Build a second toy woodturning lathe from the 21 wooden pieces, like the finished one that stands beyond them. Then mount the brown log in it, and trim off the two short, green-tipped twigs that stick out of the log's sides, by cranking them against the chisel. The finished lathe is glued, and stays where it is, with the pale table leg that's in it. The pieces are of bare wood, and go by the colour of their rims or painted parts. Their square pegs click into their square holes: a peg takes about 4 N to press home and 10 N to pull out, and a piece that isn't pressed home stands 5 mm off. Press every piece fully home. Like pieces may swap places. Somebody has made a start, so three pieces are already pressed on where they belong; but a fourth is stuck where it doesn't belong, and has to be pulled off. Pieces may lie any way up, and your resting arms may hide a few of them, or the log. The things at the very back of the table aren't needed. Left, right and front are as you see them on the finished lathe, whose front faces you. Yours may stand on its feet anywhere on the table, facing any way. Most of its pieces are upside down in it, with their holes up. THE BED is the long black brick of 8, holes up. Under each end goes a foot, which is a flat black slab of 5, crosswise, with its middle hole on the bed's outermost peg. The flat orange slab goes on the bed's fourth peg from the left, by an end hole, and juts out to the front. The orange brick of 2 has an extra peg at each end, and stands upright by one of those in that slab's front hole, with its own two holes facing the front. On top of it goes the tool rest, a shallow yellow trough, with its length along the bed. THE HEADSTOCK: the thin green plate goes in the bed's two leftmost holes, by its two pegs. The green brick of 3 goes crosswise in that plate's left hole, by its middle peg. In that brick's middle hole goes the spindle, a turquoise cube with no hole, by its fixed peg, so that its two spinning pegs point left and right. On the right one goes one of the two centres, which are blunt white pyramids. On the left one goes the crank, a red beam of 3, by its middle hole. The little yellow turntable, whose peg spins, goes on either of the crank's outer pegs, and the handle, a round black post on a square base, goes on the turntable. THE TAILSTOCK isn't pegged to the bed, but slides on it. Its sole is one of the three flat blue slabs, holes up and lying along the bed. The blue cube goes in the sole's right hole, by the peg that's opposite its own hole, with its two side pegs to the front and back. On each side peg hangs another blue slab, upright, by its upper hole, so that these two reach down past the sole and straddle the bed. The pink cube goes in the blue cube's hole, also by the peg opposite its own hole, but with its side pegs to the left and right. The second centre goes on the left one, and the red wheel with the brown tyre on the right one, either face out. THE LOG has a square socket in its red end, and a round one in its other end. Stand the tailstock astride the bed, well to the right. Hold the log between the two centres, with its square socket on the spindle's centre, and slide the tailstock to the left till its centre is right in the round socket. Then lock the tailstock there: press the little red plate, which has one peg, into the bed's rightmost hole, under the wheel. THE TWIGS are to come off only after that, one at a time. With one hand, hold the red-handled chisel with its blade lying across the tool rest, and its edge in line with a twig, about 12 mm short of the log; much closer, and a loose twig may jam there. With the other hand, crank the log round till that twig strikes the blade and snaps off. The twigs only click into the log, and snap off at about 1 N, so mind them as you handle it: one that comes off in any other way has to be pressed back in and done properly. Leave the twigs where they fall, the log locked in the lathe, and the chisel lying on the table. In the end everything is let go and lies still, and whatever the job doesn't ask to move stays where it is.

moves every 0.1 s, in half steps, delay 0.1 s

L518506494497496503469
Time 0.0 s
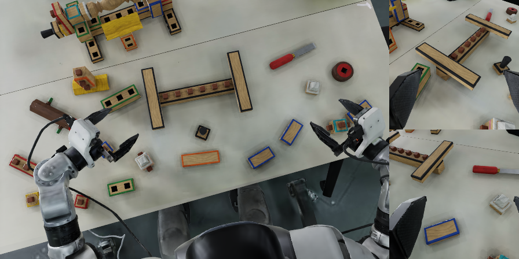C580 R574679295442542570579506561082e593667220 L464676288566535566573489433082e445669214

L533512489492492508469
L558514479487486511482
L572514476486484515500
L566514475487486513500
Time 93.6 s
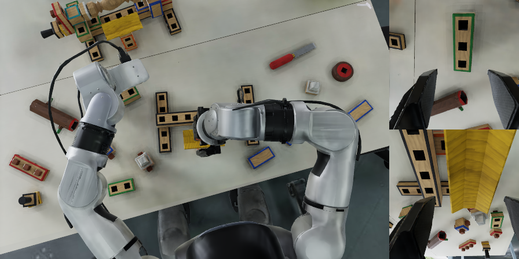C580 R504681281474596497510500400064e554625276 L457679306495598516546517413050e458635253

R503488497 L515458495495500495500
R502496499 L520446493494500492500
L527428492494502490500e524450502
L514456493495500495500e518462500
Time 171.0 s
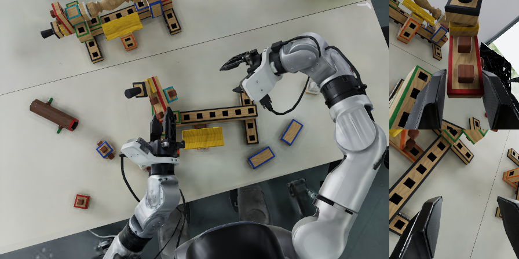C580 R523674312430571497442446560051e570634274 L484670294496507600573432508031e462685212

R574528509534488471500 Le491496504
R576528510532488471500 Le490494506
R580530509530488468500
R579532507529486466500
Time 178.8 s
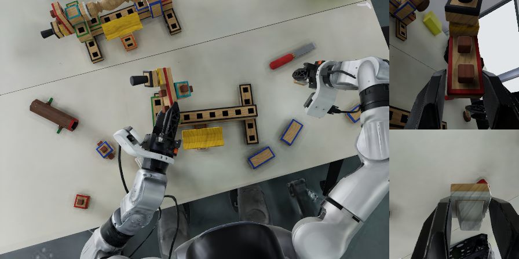C580 R564692321465589530409460512031e577634270 L490659296525505597547412492031e454679219

R433446515511496550490 L504490534496522474490
R433444515513496550490 L504492536496522472490
R437444514513498548490 L505490538496522472490
R435442513513498550490 L505492540498522475490
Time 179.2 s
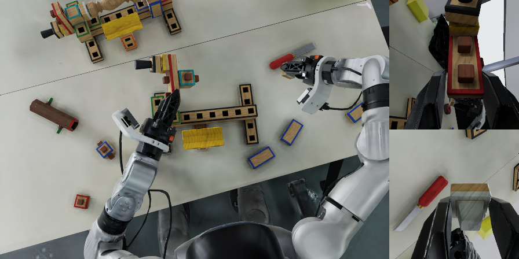C580 R554685323443574534423437507031e578634270 L492656303539500592528405488031e459681224

R435440513513498550490 L500502543498522483490
R439438514515498551490 L508506545498524483490
R439434514515498551490 L514506546497524479490
R441432513515498551490 L521506550498526475490
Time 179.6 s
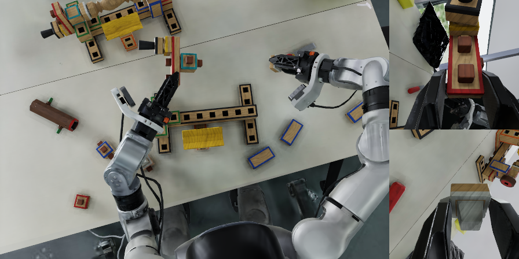C580 R545677325425554537442418503031e579635269 L492656312549495587515402486031e472683235

R441430513516498551490 L524508553498526475490
R439428512516498551490 L531514561498526475490e511460558
R441428513516498551490 L535516568498524475490e511450564
R458442511512500536490 L529516544498518483490
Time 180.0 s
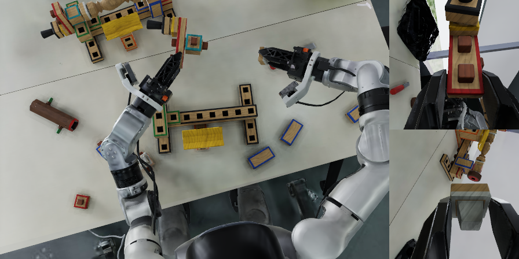C580 R537670326415533540463407497031e579637269 L495657322557488581500401486031e473679243

R456444510512500536490 L532516522498512491490
R454442512512500536490 L538504511501508494490
R456442512512500536490 L543494510503506495490
R456452510508500527490 L532492506502506499490
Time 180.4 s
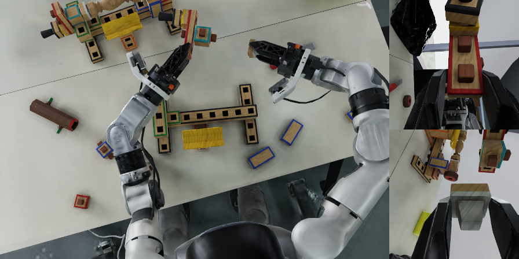C580 R530664327410516541479403492031e578638270 L499661327561486578493401489031e475675248

R461464509506500518490 L518488500504504499490e518494511
R465470508505500514490 L513484499504504499490e516494510
R471472508505500512490 L511484496504504499490
R476472507505500512490 L509484496504504501490
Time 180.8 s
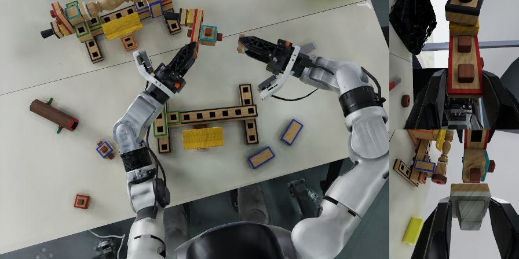C580 R524661329409508542486401489031e577639271 L501662328560487579492401490031e477674249

R476472505504500511490 L513482497506506501490
R476472505504500511490 L511484496504504499490
R476472505504500511490 L509490498
R478472505504500511490 L502496499
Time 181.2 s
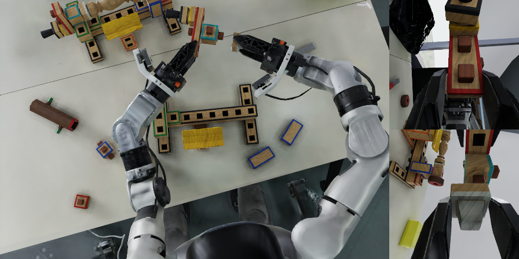C580 R521661329409506542488401489031e576640272 L502660327562485577492401487031e477674249

R485474505504500509490
R489474504504500509490
R491476502502500509490
R492476500502500509490
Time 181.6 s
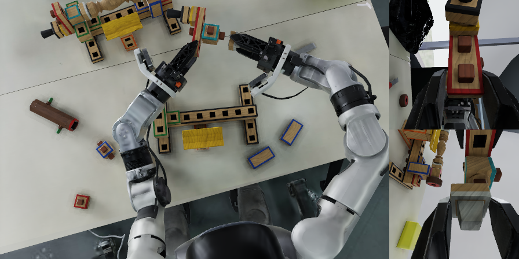C580 R520661330409505542489401489031e575640272 L502660327562485577492401487031e478674249

R492476500502500507490
R493476502502500507490
R497480503503500505490
R498484501
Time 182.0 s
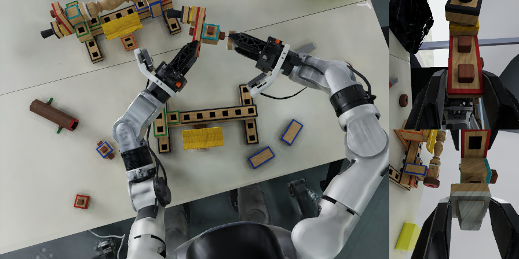C580 R519659330409503542491401488031e575640272 L502660327562485577492401487031e478674249

R498492500
R498496500
hold
hold
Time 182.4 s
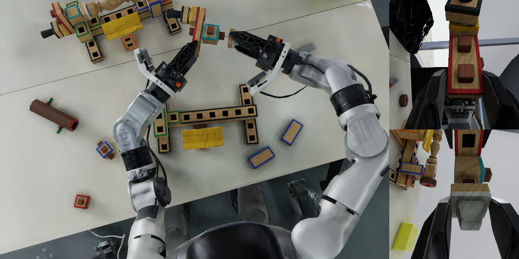C580 R519658330409502542492401488031e575640272 L502660327562485577492401488031e478674249

R498498501
R495498503500496500490
R495498503
R497500503
R498504501
R496504501
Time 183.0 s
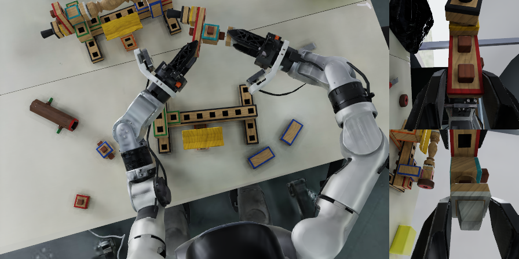C580 R518657330409501541493401488031e573640273 L502660327562485577492401488031e478674249

R496504501
R496504501
R496504501
R493504502
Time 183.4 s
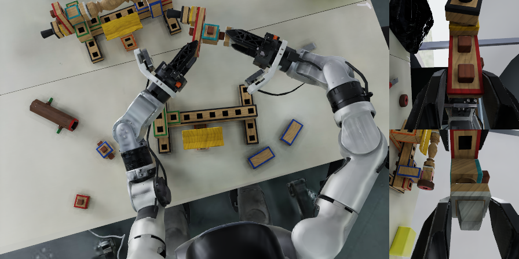C580 R517657330409502540493401487031e573640273 L502660327562485577492401488031e478674249

R494502501
R496502499
hold
hold
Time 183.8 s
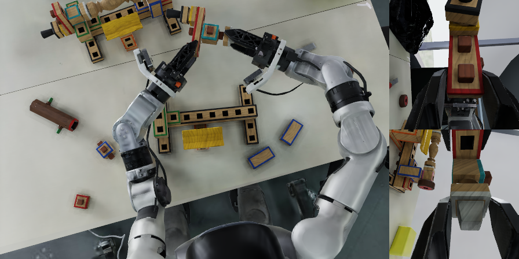C580 R517657331409502541492401487031e573640273 L502660327562485577492401488031e478674249

hold
hold
R496500499498498500490
R492500500
R488500499500498502490
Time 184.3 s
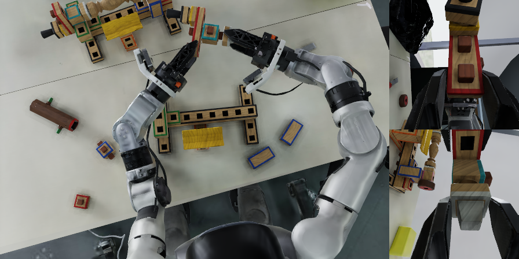C580 R516657331409503540492401488031e572640274 L502660327562485577492401487031e478674249

R486502499
R486502499500496502490
R482502498
R482502496
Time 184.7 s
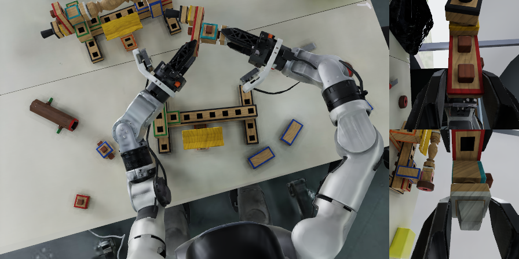C580 R515658331408502540492401487031e571640274 L501660328561485578491401488031e478674249

R481502493 L505500497
R483502494 L505500497
R487500495 L505500497
R489500495 L505500497
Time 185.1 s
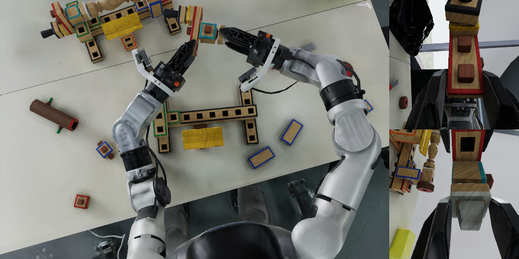C580 R514658332409502541492401487031e571641274 L501660328560485578492401488031e478674249

R491500496 L505500497
R491500496 L504500499
R491500496 L504500499
R493500496
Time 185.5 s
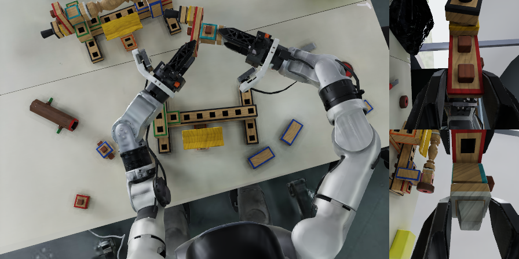C580 R514658331408502540492401487031e570641275 L501660327561485578492401488031e478674249

R495500497
R493500496
R501500496
R511498498
R513498497
R517500498500500498490
R513502497
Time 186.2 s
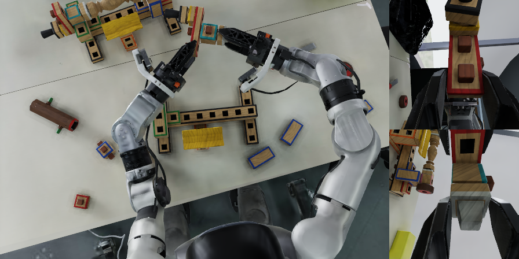C580 R514657331408502539493401488031e571641274 L502659327562484577491401487031e478674249

R511502498
R510502502 L493502502
R507502504 L493502502
R508502502 L495502503
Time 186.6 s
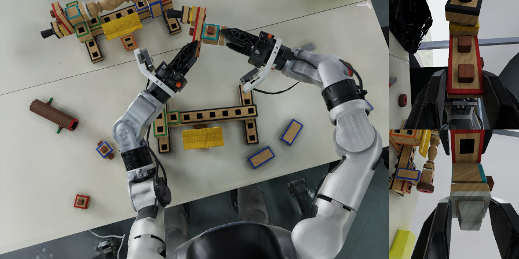C580 R515657331408502539493401488031e571640274 L502659327562484577491401487031e478674249

R506502501 L496502501
R506502501 L496502501
R505502503 L495500503
L495500503
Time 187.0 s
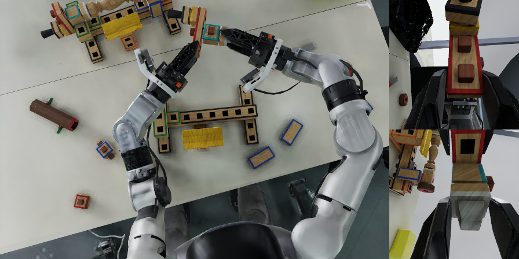C580 R515658331408502539492401488031e571640274 L503660327562485577492401487031e478674249

L496500501
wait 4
R500500500
R498500500
L500500500500500500520
L500500500500500500520
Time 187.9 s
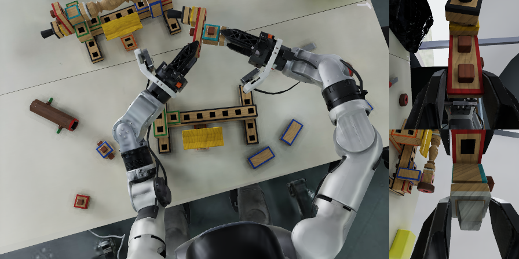C580 R515658331408502539492401487031e571640274 L503660327562485577492401488033e478674249

L502500500500500500516
R503498505
R503498505
R503498503
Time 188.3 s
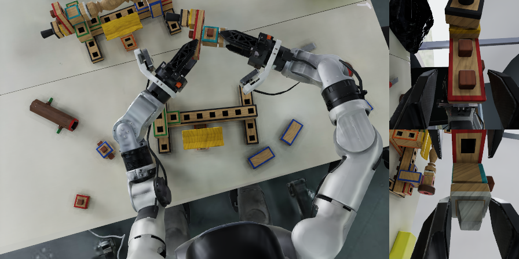C580 R515658330408503539492401488031e571640274 L503660327562485577492401488049e478674249

hold
R500498498496504501490 L495500497
R502498499490508500490 L487500495
R499496494482512498490 L474502490
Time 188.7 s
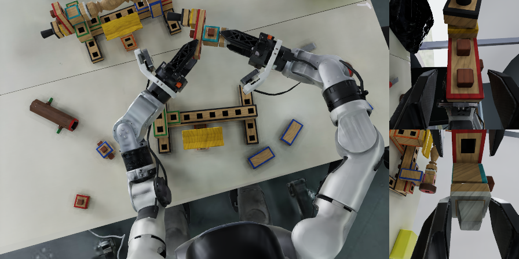C580 R516658330409505541491401490031e573639273 L502660327562486577492401488049e477674249

R495496488476514496490 L460502486
R492498484472516497490 L460494480505500505500
R490502481470518497490 L463484475509498513500
R492504482470518497490 L473478469515496522500
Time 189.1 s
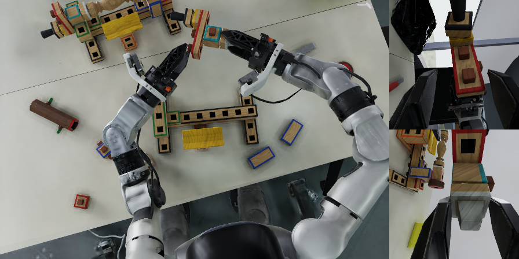C580 R515657328414514549487401506031e578635270 L496660324562487578496401486049e475675247

R492504482470518497490 L477474466518494529500e502512490
R492504482470516497490 L486476464520492536500e507512489
R494504482470518495490 L488482464520490538500
R494504482470518495490 L491488467519490540500
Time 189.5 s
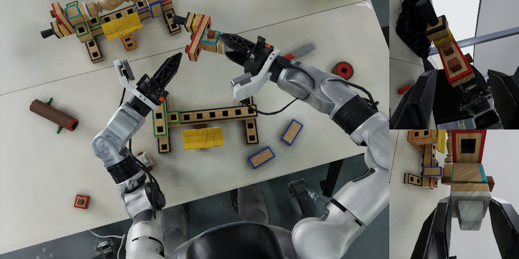C580 R515657326420524555486403522031e581632267 L493656319561489578513404477049e474677245

R494506480470518495490 L498488467520492538500
R496506481470516495490 L499492469519492540500
R496504481470516495490 L501494469520494538500
R496502483470518495490 L503494470518494537500
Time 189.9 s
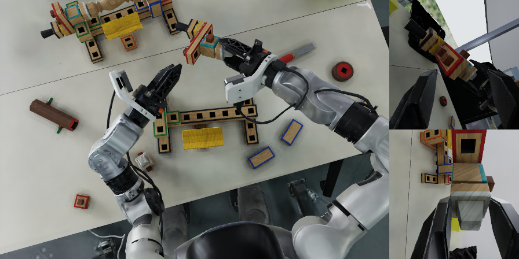C580 R515657323428538558486410542031e581628265 L492654312559494581538414465049e473680242

R496500483472518495490 L505496470518494537500
R496502483473518493490 L505498472518492537500
R494502480473516493490 L505500472518492537500
R494502480472516495490 L507500473516492535500
